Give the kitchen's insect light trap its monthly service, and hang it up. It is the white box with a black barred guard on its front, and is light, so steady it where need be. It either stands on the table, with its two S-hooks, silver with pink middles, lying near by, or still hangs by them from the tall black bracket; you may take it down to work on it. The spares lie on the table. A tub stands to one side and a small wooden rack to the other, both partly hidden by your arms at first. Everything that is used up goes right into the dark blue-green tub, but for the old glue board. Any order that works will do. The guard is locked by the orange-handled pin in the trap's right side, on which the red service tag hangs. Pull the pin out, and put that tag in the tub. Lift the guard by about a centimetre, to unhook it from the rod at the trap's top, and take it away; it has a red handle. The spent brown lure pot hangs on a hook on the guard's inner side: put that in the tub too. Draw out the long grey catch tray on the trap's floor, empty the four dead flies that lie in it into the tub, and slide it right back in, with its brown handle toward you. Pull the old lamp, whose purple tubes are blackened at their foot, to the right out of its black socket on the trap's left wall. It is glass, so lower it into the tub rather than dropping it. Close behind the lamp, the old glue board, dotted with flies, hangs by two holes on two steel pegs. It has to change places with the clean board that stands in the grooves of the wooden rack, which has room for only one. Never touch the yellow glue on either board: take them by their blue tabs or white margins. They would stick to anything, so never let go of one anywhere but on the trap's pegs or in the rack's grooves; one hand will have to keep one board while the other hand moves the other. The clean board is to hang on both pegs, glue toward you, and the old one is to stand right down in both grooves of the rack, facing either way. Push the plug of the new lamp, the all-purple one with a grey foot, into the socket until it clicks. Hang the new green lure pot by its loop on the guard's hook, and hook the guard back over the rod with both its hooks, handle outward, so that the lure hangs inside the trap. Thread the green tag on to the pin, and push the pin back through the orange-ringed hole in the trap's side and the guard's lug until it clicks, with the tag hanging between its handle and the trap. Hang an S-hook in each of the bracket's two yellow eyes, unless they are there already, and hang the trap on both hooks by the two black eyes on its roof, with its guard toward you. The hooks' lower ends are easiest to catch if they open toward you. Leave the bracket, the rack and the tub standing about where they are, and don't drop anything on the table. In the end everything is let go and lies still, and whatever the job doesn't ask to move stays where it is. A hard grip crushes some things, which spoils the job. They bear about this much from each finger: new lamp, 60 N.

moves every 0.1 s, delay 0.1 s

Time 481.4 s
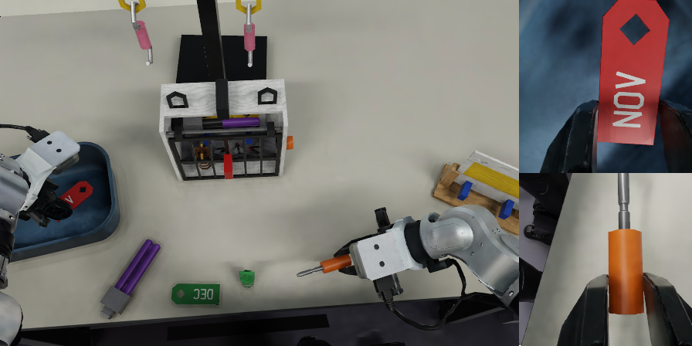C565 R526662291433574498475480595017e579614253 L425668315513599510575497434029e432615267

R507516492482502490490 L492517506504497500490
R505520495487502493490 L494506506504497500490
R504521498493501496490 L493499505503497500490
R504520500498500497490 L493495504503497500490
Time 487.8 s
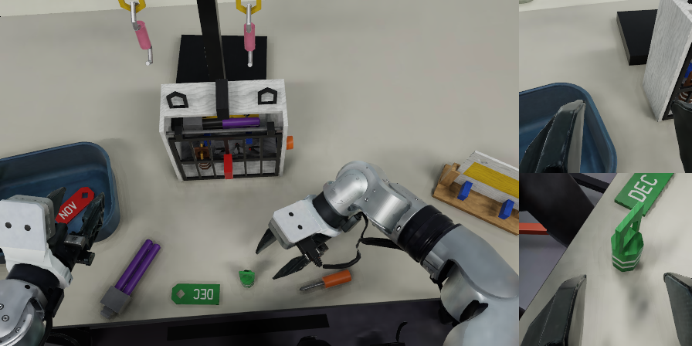C565 R500667292433561458449502586040e558626275 L445631306516536592599500484043e429636231

hold
hold
R489509496500507500500
R479517491500513500500
R479519488500511500500
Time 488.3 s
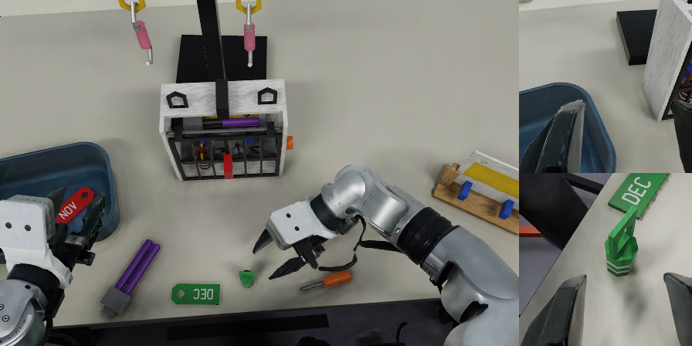C565 R498668291430560462453502588040e558627274 L445631306515536592599500484043e429636231

R484516491500506499500
R490510495
R493505495
R496503496499499500460
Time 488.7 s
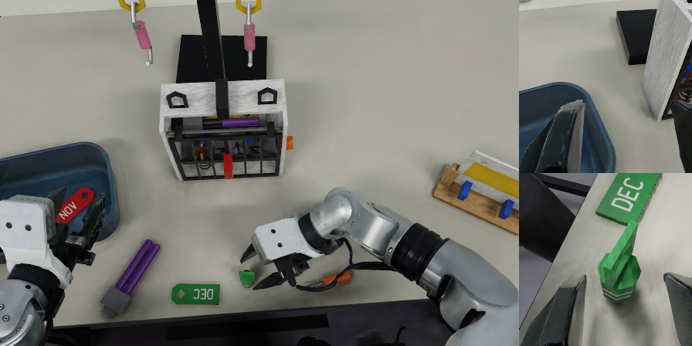C565 R494673290428561468461501592040e559629273 L445631306516537592599500483043e429636231

R496503495499499500460
R497503495499499500476
R497502496499499500482
R498502496499499500482
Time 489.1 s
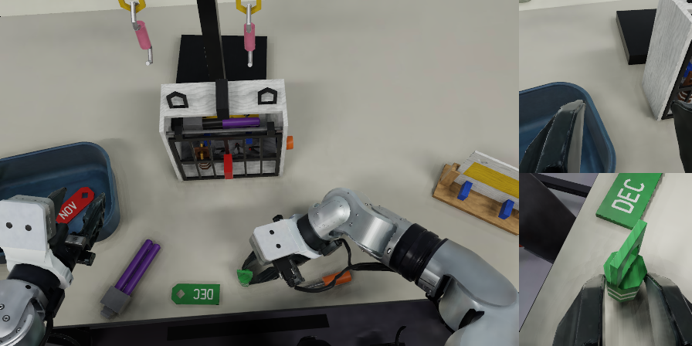C565 R493673289428561468461502592020e558629273 L445631306516537592599499483043e429636231

R499502497499499500482
R499502498
hold
R501482500
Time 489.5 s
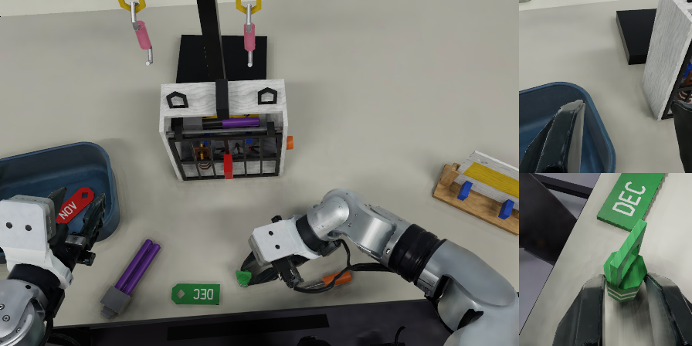C565 R493673289427561468460501592020e558629273 L445631306516537592599500483043e429636231

R501463500500501500490
R500462500500509501490
R501475503501517500490
R501488503501521500490
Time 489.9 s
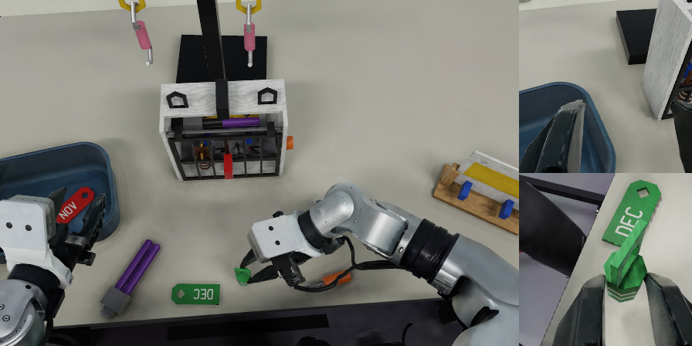C565 R493665288427561471465502594020e562626272 L445631306516537592599500483043e429636231

R501494504501522500490
R502496505501522500490
R503496506501522499490
R505496506501523499490
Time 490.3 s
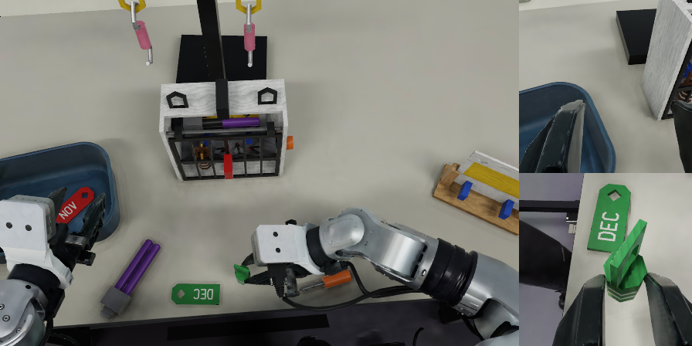C565 R493664289422562491491502600020e566626268 L445631306516537592599500483043e429636231

R506496506501523499490
R508497506501523499490
R509497507501522499490
R513497508501522500490
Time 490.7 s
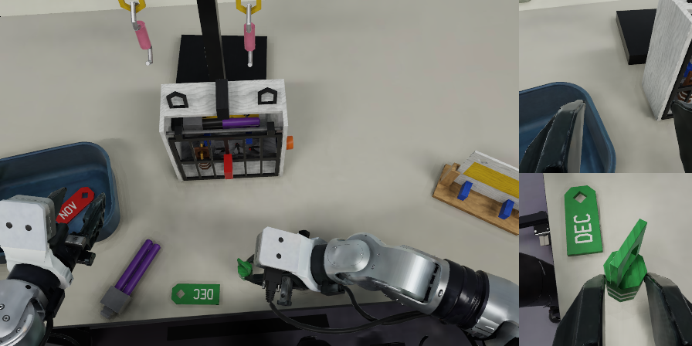C565 R495664290423563513519502598020e569628263 L445631306516537592599500483043e429636231

R515497509501522500490e504510482
R521496510501522500490e507507478
R526495512501522500490
R533494512502521501490
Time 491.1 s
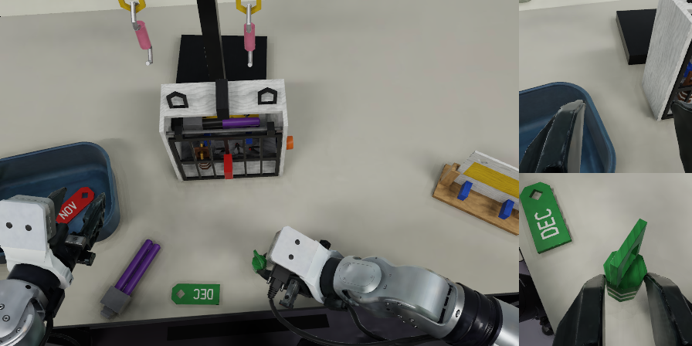C565 R501664293430563533545503589020e571630256 L445631306516537592599500483043e429636231

R540495513502521501490
R529494511503514501490
R527495511503513501490
R529499510503513500490
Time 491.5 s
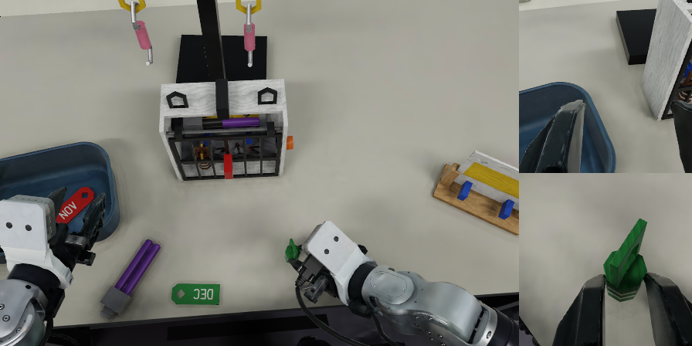C565 R513664296439563548564503577020e575628247 L445631306516537592599500483043e429636231

R531501508502514500490
R520505508503509500490
R511510506503504499490
R506513504
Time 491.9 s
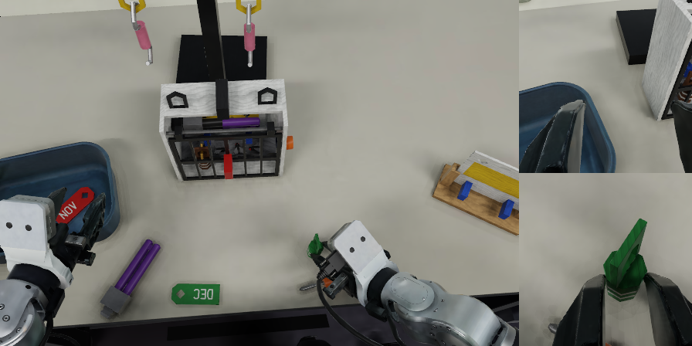C565 R521666298447562557574502567020e577627241 L445631306516537592599500483043e429636231

R502513500
R501511500
R501509499
R500507499
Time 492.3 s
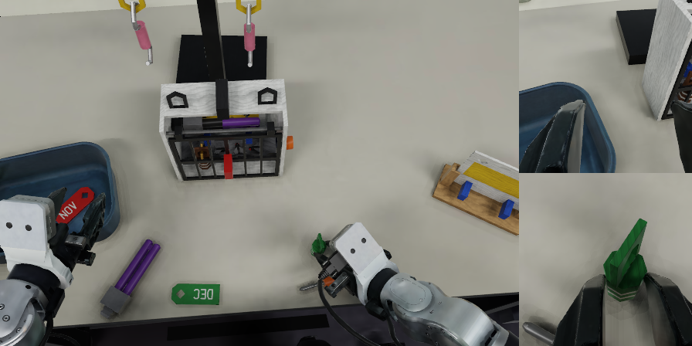C565 R523670299448562558575501566020e576628240 L445631306516537592599500483043e429636231

R500507499
R499508499
R500506499
R500504498
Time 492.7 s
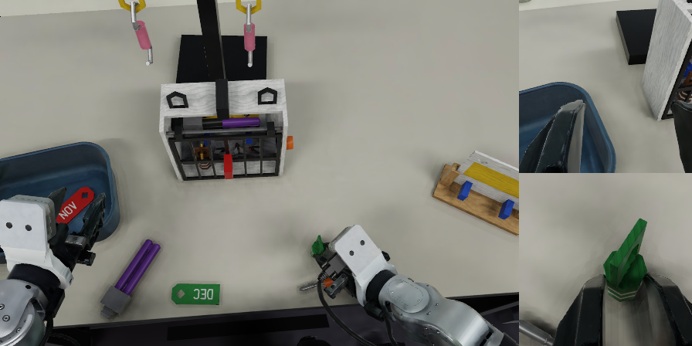C565 R523673299448562558575501566020e575629240 L445631306516537592599500483043e429636231

R500502499
R500501498
R500501498
R500501498
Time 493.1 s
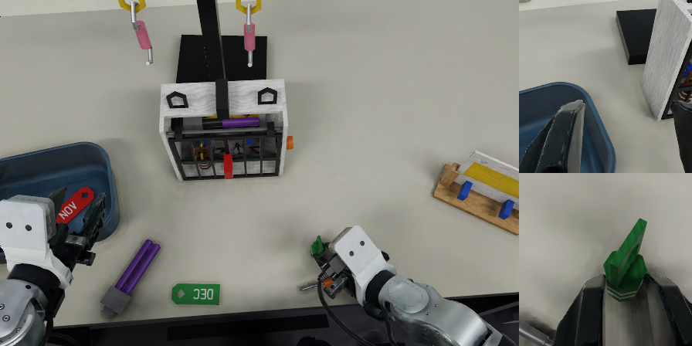C565 R523673299447561559575501566020e575630240 L445631306516537592599500483043e429636231

R500502498
R500501498
R500501498
R500501498
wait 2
R500501499499500500522
R500501499499500500522
R500500500500500500517
